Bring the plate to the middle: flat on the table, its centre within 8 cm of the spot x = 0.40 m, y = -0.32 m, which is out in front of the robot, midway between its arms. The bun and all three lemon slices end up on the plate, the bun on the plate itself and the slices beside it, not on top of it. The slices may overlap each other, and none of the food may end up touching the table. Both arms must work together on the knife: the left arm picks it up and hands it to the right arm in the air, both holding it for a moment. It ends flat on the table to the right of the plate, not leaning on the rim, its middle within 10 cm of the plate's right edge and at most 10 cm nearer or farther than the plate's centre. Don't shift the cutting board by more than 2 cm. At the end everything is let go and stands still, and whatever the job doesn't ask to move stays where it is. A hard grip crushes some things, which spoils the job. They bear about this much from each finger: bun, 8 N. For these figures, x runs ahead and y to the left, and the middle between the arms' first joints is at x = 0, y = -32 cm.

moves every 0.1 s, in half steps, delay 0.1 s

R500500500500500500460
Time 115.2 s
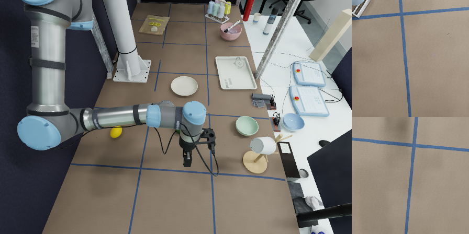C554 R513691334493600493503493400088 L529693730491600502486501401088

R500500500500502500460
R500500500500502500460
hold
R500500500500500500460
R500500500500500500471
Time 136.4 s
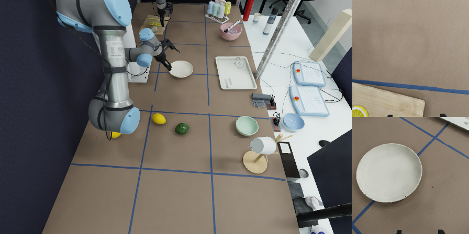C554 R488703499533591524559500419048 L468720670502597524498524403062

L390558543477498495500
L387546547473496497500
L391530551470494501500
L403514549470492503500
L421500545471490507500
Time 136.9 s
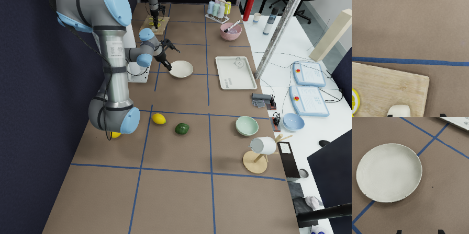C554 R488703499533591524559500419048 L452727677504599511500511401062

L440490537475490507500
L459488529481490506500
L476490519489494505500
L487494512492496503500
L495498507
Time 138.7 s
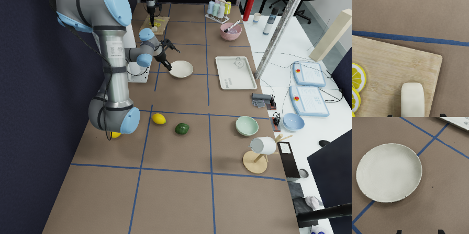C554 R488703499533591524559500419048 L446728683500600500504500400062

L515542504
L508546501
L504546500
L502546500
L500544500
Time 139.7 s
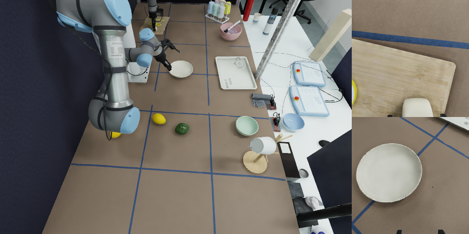C554 R488703499533591524559500419048 L447739684500600500505500400062

L500506498500500500468
hold
L500502498500500500479
L500502498500500500494
L500488500
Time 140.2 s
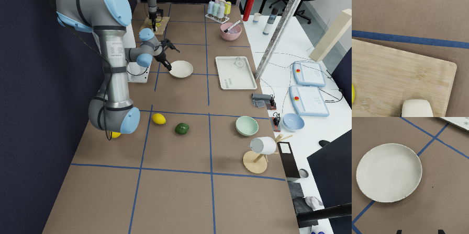C554 R488703499533591524559500419048 L447740683500600500505500400030

L500476500
L500464500
L500456498
L502452496
L501454494
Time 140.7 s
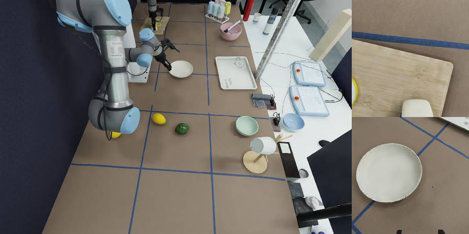C554 R488703499533591524559500419048 L447737683500600500505500400030

L502464496
L502476498
L502486498
L500492500
L500494500
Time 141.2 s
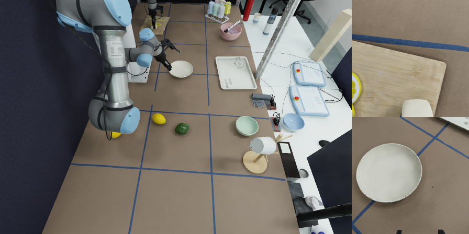C554 R488703499533591524559500419048 L448732682500600500505500400030

L500496502
hold
hold
hold
L499500494
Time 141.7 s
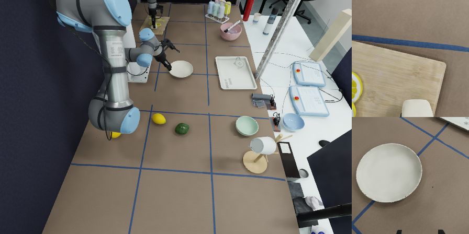C554 R488703499533591524559500419048 L448732682500600500505500400030

L499502478
L501504454
L505504421502500500500
L512498390
L521490363504502500500
L532474339
L545456326
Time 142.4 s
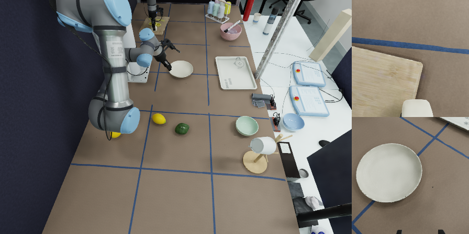C554 R488703499533591524559500419048 L449731668500600501505501400030

L560434316502504500500
L570410317
L579388324
L584368339498504500500
L584352358
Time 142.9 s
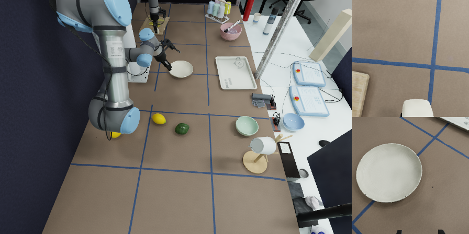C554 R488703499533591524559500419048 L457722644500600502503502400030

L581344378
L573342401496504500500
L562350423
L552366442
L540388459
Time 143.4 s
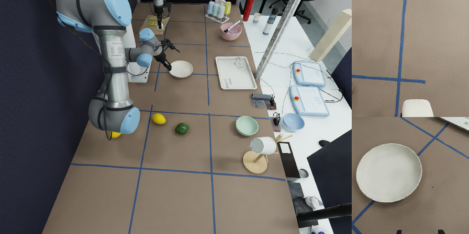C554 R488703499533591524559500419048 L468700626500600501502501400030

L527416473
L518446484
L511468491
L506482495
L504492496
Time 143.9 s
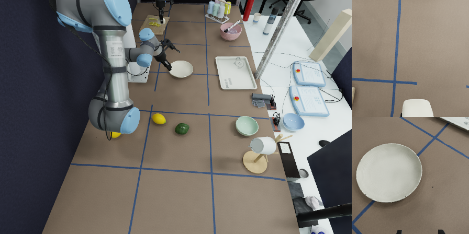C554 R488703499533591524559500419048 L472688622500600501501501400030

L502496498
hold
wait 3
L504506496
L510526483498502500500
L524554461
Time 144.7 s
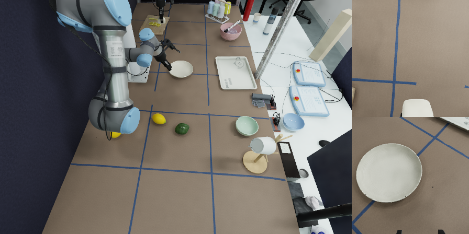C554 R488703499533591524559500419048 L473687621500600500501500400030

L539586433
L553616403500504500500
L568638371
L580654340500506500500
L591660310
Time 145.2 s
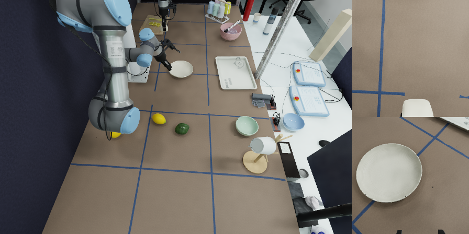C554 R488703499533591524559500419048 L479700611500600500499500400030

L573622345
L577618326500504500500
L581608308
L588606281500504500500
L570580321
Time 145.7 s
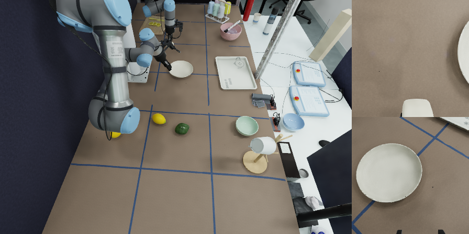C554 R488703499533591524559500419048 L492722581500600500497500400030

L573568309500504500500
L570554305500504500500
L571542295500506500500
L569530295
L561518312
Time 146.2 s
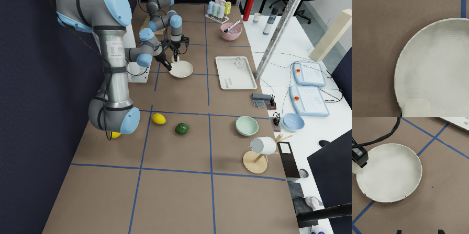C554 R488703499533591524559500419048 L503732551500600500494500400030

L550508341
L537502383
L524500425
L513500456
L508500479
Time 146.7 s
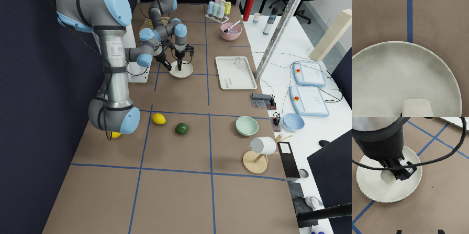C554 R488703499533591524559500419048 L509733532500600500493500400030

L503500490
hold
hold
hold
L498500504
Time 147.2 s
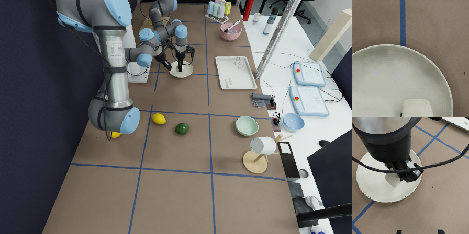C554 R488703499533591524559500419048 L510732530500600500493500400030

L498500504
L498500504
L498502504
hold
hold
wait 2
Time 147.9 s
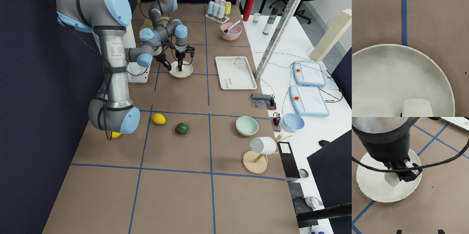C554 R488703499533591524559500419048 L510733531500600500493500400030

hold
L504508496
L507518493
L507530493
L507536493
L503542494
L502544496
L500534496
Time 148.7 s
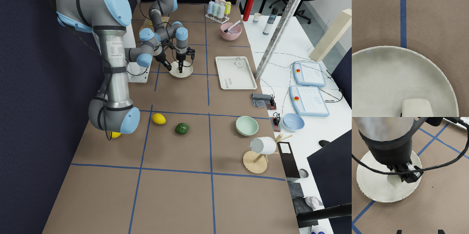C554 R488703499533591524559500419048 L511738530500600500494500400030

L500528496
L500522496
L500514498
L500508496
L498502498500502500516
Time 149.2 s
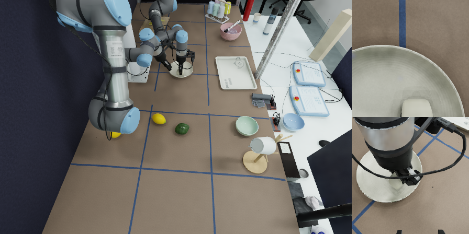C554 R488703499533591524559500419048 L511741530500600500494500400030

L498500496500502500516
L498496496500502500516
L498494496500502500516
L498482498500500500507
L498470498
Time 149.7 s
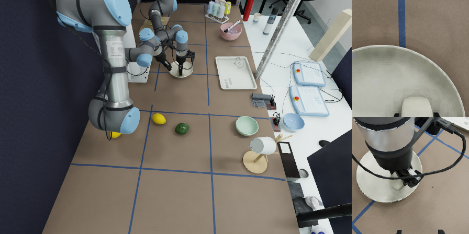C554 R488703499533591524559500419048 L511741530500600500493500400046

L500460498
L500456498
L502454502500500500528
L500452504500500500528
L499450506500500500528
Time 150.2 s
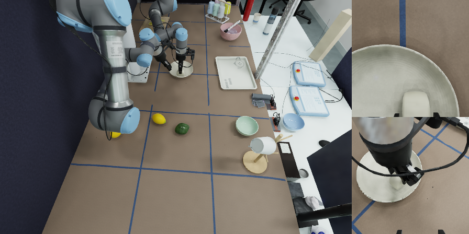C554 R488703499533591524559500419048 L510736530500600500493500400046

L498460504500500500528
L500472504500500500517
L500484504
L502490504
L502494502
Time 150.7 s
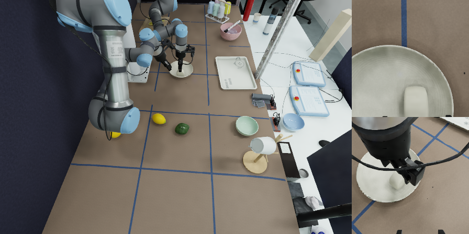C554 R488703499533591524559500419048 L510731530500600500493500400074

L502498502
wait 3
L501502508
L499504530498500502500
L500506566496502502500
L498504607494502505500
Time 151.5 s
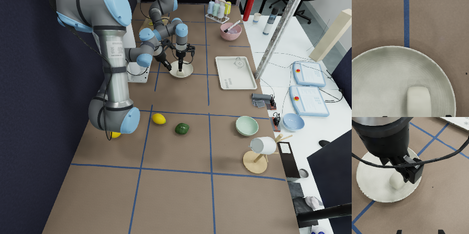C554 R488703499533591524559500419048 L510731533500600500493500400074

L493500652491502507500
L486490691489502507500
L475474724487502510500
L462452748485504510500
L466454695489504507500
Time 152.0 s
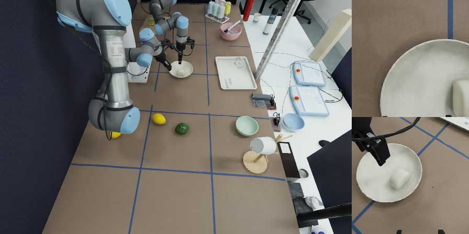C554 R488703499533591524559500419048 L509730560496600495492494400074

L453434703487504508500
L439414706487504508500
L420388718485504508500
L433404671487504508500
L422388666487504508500
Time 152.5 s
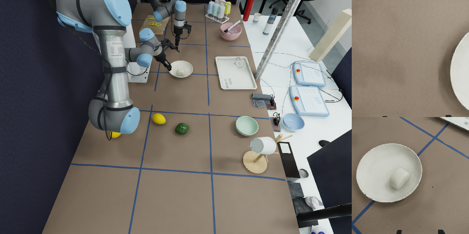C554 R488703499533591524559500419048 L500719592491599488491487401074

L413374655485504508500
L405360652485504506500
L399352640485506506500
L403356620487506506500
L416374592489504505500
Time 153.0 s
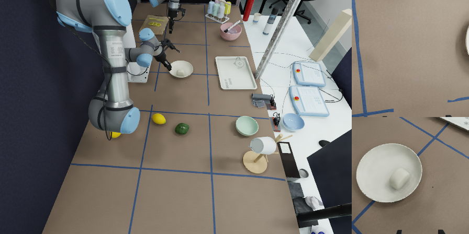C554 R488703499533591524559500419048 L489702613488598482489480403074

L435404564492504503500
L458436537494502503500
L474462521
L487480510
L494490503
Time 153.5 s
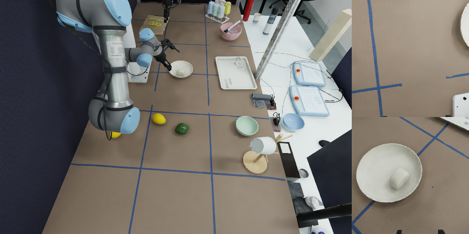C554 R488703499533591524559500419048 L480688622486597478488476404074

L498496500
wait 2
L496508502
L488534515502500502500
L472570535507500505500
L451614564511500509500
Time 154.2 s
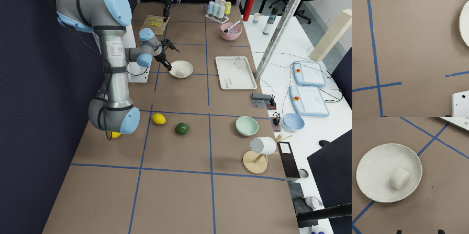C554 R488703499533591524559500419048 L479688623485596478488476404074

L429654597514502513500
L403682636518502516500
L417648616514502513500
L398654650516502514500
L382652687518504514500
